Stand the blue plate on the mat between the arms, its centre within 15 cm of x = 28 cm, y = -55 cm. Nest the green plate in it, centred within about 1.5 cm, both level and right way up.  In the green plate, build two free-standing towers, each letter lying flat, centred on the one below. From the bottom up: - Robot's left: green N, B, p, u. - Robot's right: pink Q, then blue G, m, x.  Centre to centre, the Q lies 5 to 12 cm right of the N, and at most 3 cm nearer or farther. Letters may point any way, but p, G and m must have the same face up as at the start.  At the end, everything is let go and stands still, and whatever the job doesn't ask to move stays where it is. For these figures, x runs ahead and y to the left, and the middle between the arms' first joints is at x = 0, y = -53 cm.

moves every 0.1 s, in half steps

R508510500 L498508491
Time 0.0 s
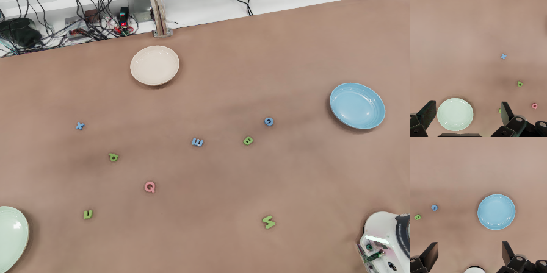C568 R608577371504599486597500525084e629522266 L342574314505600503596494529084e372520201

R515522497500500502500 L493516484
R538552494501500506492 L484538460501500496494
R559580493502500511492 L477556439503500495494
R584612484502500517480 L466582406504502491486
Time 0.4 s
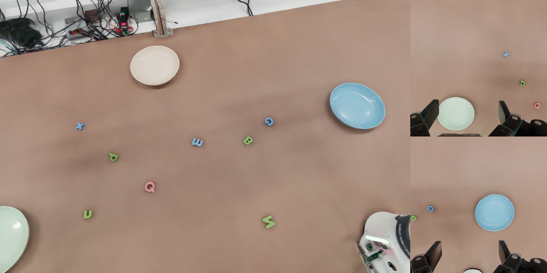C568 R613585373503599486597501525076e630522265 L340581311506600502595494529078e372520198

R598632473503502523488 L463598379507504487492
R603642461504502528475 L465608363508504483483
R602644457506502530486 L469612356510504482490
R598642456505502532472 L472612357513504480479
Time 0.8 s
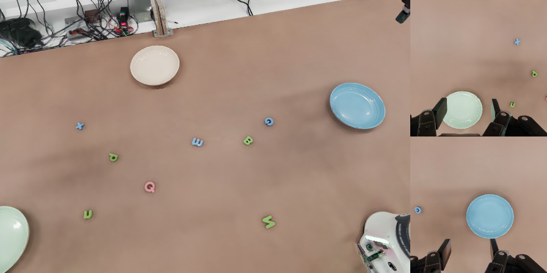C568 R630607371492599485597511523053e634521263 L331598293512599501595488528059e372519187

R595640460507502532482 L476612359513504480489
R594638464507504532476 L479612364513502478479
R593638469507504532488 L478612370513502478488
R593644478505504532490 L477612374513502478477
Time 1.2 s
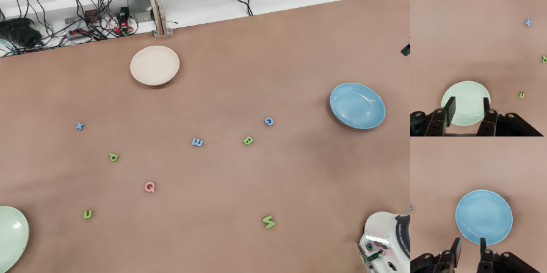C568 R646629364476596486594526522027e638522264 L325616273522598503594478527036e373519177

R593652488506502530500 L476610378513504480489
R587660495505502526500 L476608380513504480491
R580666497505502524500 L475608384513502480500
R565656502504502519500 L475612390512502482500
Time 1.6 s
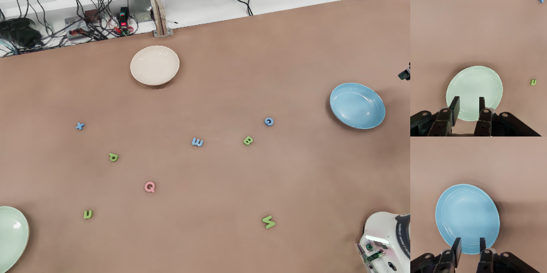C568 R660653361463592488590539521026e642526276 L319634253531595505592468524026e371519174

R554642504504502517500 L472620395512502482500
R539602511504502511500 L472634412510502484500
R527568518505500507500 L472646422507502485500
R513530523505500503500 L476642441503502488500
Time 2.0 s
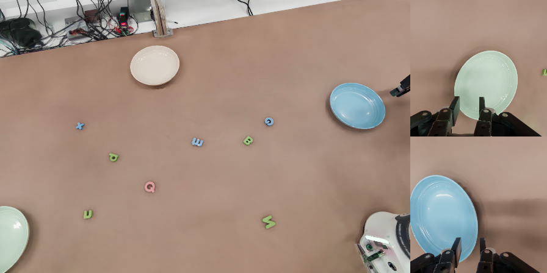C568 R666670359458590487588544520026e645533288 L316653239539591511589459522026e366520179

R505506526508500502500 L477634454500502490500
R499494524508500502500 L480602469499502494500
R498492520507502504500 L482576480
R498492518507502504500 L483540492
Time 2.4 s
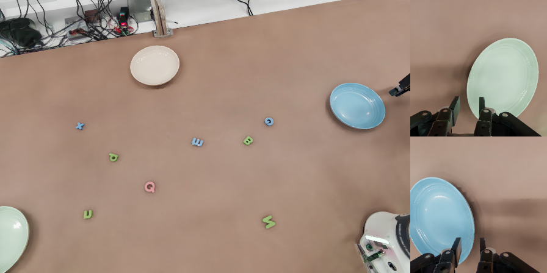C568 R667671360458590487588543520026e645534290 L315669232543590509587456522026e359521194

R499494514505502503500 L484514500
R500494510 L486498507
R500496508 L490494510
R499498504 L492494508
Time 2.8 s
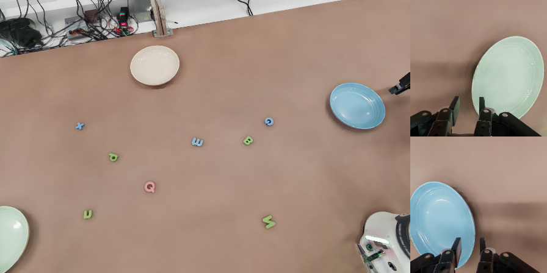C568 R666670362457590489587544520026e646534289 L314670232543590508587457522026e358522197

L494496509
L495496505
L495496503
L498498500
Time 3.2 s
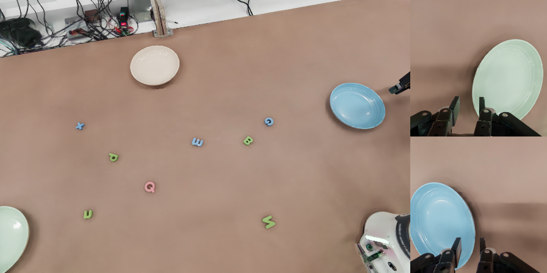C568 R666670362457590489587544520026e646534289 L313670233542590510588456521026e358522197

hold
hold
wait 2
R495516497 L512516501
R489530495 L522532501
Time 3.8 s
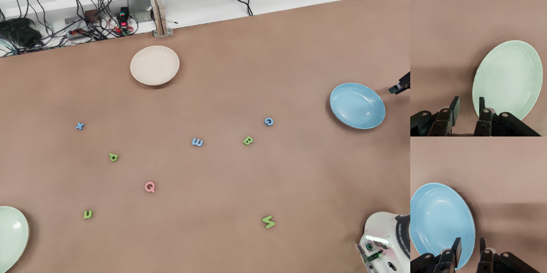C568 R666670362457590490587544520026e646535290 L313670233543590511587456521026e357522197

R483546492 L533548501
R480558487 L537562498
R480558487 L535562498494502501500
R484552488 L529558498493502503500
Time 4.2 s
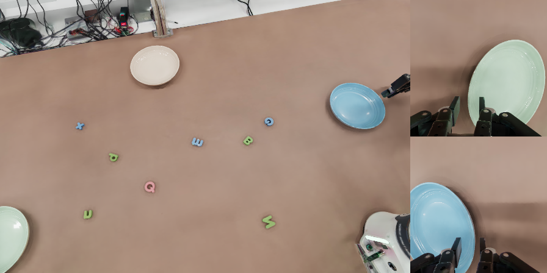C568 R663677361457590490587544520026e645536292 L317676234544589513587455521026e356523201

R488540491 L521546498493502503500
R492530492 L516538500495502503500
R493522494 L515530499
R495520495 L513526499
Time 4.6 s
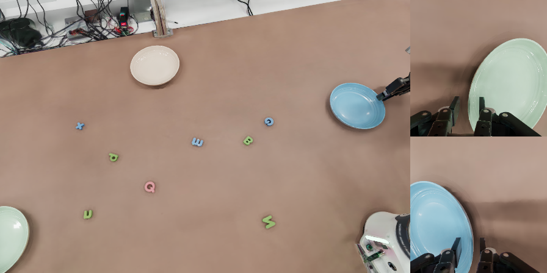C568 R662680361457590490587544520026e645537293 L319680234543589512587455522026e355525205

R495516495 L513522497
R495516493 L513518497
R497514493 L511516496
R497514493 L511514498
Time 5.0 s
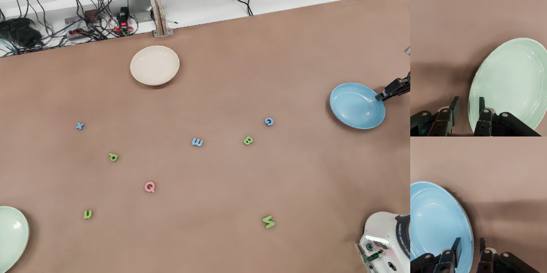C568 R662681361457590490587544520026e645538294 L319681234543589512587455522026e354525206

R497512493 L509514498
R497512493 L509512498
R497510493 L507508497
R499508496 L504504499
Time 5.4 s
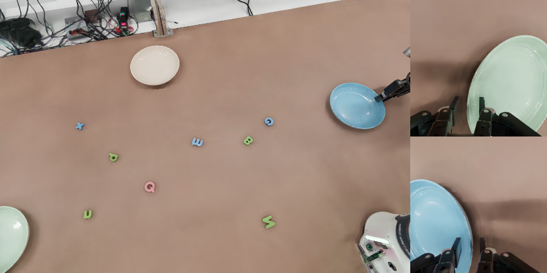C568 R661682360457590490587544520026e645538294 L320683234543590510587456521026e354525207

R498504500
hold
hold
hold
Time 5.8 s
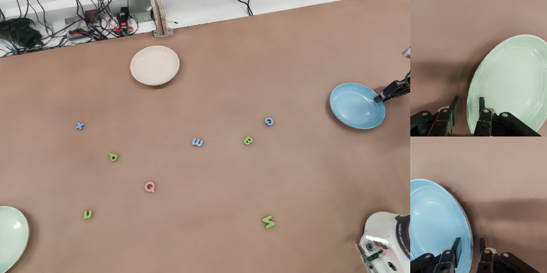C568 R661683360457590489587544521026e645538294 L320683234542590510587456521026e354525208

hold
hold
hold
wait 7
R500498500500500500474
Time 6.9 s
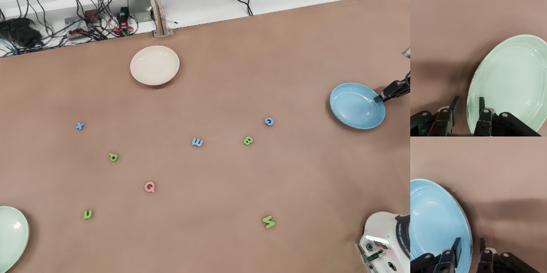C568 R661683360457590489587544520026e645538294 L320683234542590510587456521026e354525208

R500498500500500500474
R500498500500500500474
R500498500500500500488
R500486500
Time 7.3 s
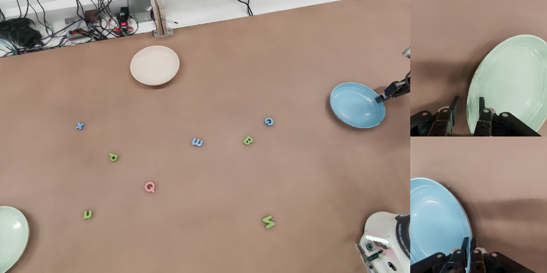C568 R661682360457590489587544520004e645538294 L320683234542590510587456521026e354525208

R500472500
R489438493
R478406489
R435396461
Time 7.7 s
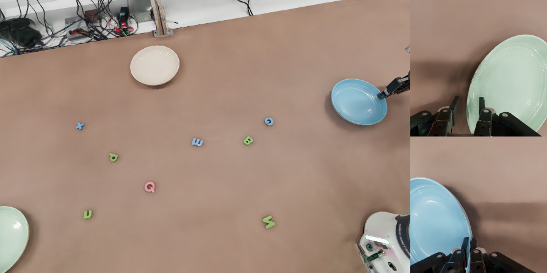C568 R660677362457590491587544521004e644536291 L320683234542590510587456521026e354525208

R396398432
R360428401
R340454382
R334476379
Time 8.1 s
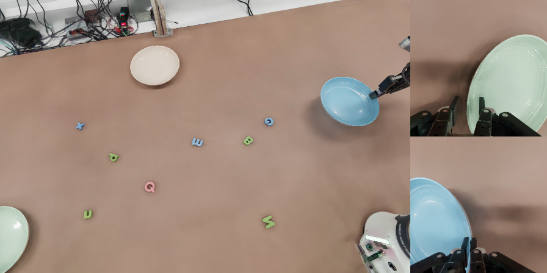C568 R641668353456589490587546521004e639527278 L320683234542590510587456521026e354525208

R336488380
R339488386
R341486393
R345484396
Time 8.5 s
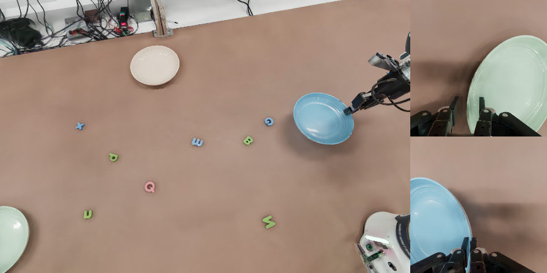C568 R615668338457589488587545522004e634522266 L320683234542590510587456521026e355525207

R347482396
R349482397
R351482397
R353482398
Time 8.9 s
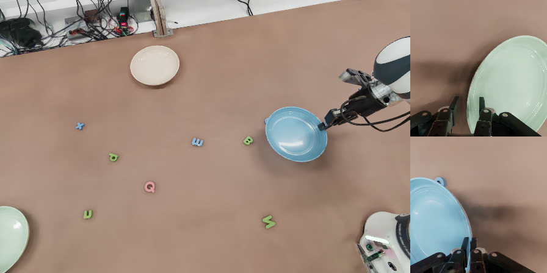C568 R590668323457589488587545521004e630520256 L320683234542590510587456521026e355525207

R353484398
R355484398
R357484398
R359486399
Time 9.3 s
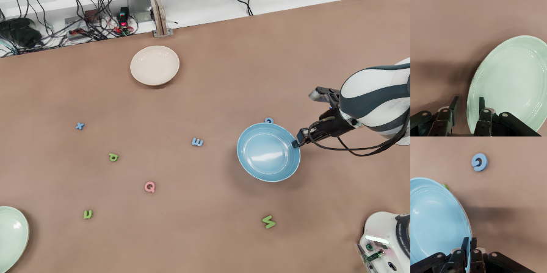C568 R566668308457589488587545521004e626519249 L320683234542590510587456521026e355525207

R359486399
R361486397
R359486397
R356488394
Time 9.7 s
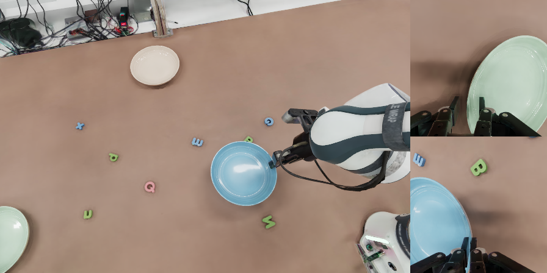C568 R546666290458590489587544522004e622519245 L320683234542590510587456521026e355525207

R352494391
R358506395
R365518398
R387538418
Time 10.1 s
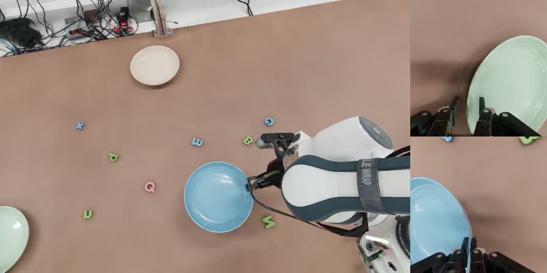C568 R528666273457590490587544523004e616521245 L320683234542590510587456521026e355525207

R408552436
R433562462
R449566480
R462558494
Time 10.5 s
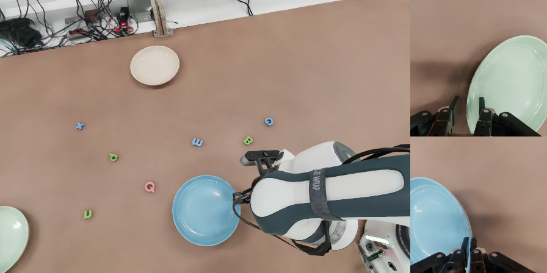C568 R521674266458590490588543520004e604525252 L320683234542590510587456522026e355525207

R467548501
R471536502
R472526504
R475516503
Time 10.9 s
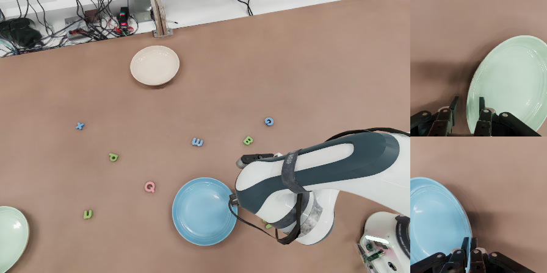C568 R520680266458590489588543520004e597529257 L320683234543590510587456522026e355525207

R477510501
R479506502
R481504502
R481502502
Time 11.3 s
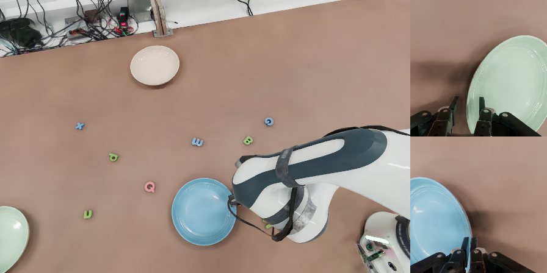C568 R519682266458590489588543520004e596530258 L320683234543590510587456522026e355525207

R481500502
R481498502
R481498502
R481498502
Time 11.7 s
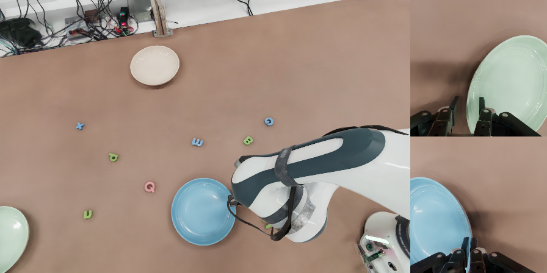C568 R519682266458590489588543520004e595530258 L320683234543590510587456522026e355525207

R485500503
R489500502
R496502499
hold
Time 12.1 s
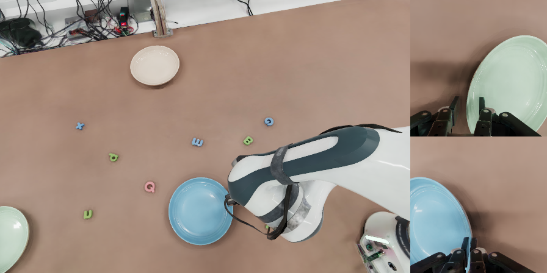C568 R517682266458590490588544520004e594531258 L320683234543590510587456522026e355525207

hold
hold
hold
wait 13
R500498500500500500515 L500500500500502500474
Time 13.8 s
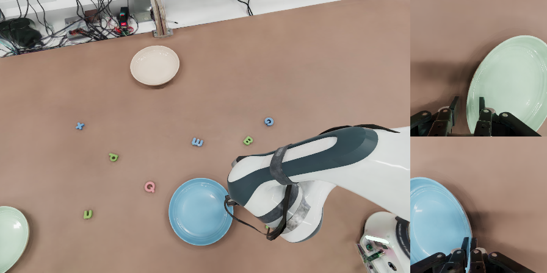C568 R517682266458590490588544520004e594531259 L320683234543590510587456522025e355525207

R500498500500500500515 L500500500500502500474
R500498502500500500515 L500500500500502500476
R502498502500500500506 L500500500500502500492
R505486503 L500488500
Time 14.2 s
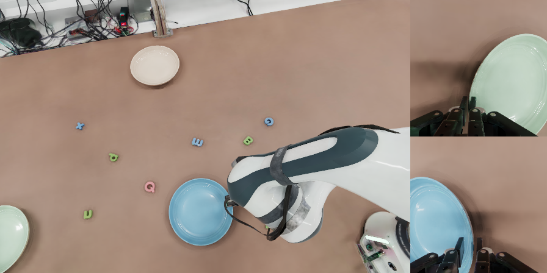C568 R517682266458590490588544521019e595531258 L320683234543590510587456521003e355525207

R511476505 L500476500
R528446514 L508442508
R547422521 L519412516
R564412545504492493514 L557404546504496499497
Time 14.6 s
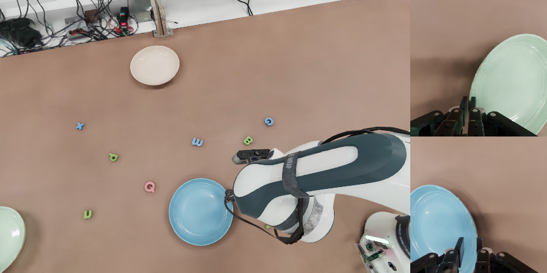C568 R517676270458590491588543522019e600528256 L321677234543590506588457520003e357523201

R576412562505480489514 L595408570506494499497
R580438594510464475540 L638438590506496499497
R581466625514454466530 L663466598
R574492646518446457540 L669488595
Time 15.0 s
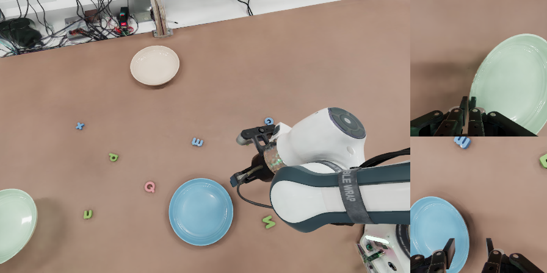C568 R524665282465593492585535539050e613522250 L338667246544590508587456520003e365520187

R562510626515454460540e503506550 L620500570
R556522646518446455529e483516578 L616504569
R545532656516444454517 L622504570504494501497
R534544661516446456505 L644502581504492501497
